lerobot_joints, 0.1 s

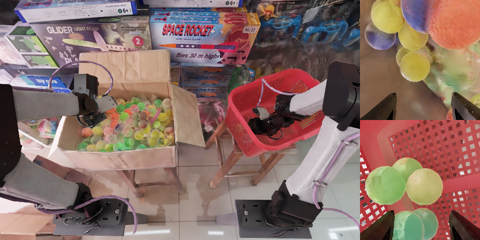R joints -17 124 55 -16 -21 -19, 335 -319 733, 18 32 -93, 8 -95 -31, 52. L joints 3 95 43 -10 -23 57, 346 365 855, 41 42 -81, -61 -54 -58, 51. Camera -25 1 1421, 52 1 -85, 1 -100 -1
{"right_j1.pos": -17.1, "right_j2.pos": 124.0, "right_j3.pos": 55.3, "right_j4.pos": -16.5, "right_j5.pos": -21.3, "right_j6.pos": -19.0, "right_grip.pos": 58, "left_j1.pos": 3.4, "left_j2.pos": 95.4, "left_j3.pos": 43.4, "left_j4.pos": -10.0, "left_j5.pos": -23.2, "left_j6.pos": 56.8, "left_grip.pos": 57}

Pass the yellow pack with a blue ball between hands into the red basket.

{"right_j1.pos": -17.1, "right_j2.pos": 124.0, "right_j3.pos": 55.3, "right_j4.pos": -16.5, "right_j5.pos": -21.3, "right_j6.pos": -19.0, "right_grip.pos": 59, "left_j1.pos": 5.6, "left_j2.pos": 102.4, "left_j3.pos": 44.7, "left_j4.pos": -1.2, "left_j5.pos": -21.4, "left_j6.pos": 59.7, "left_grip.pos": 57}
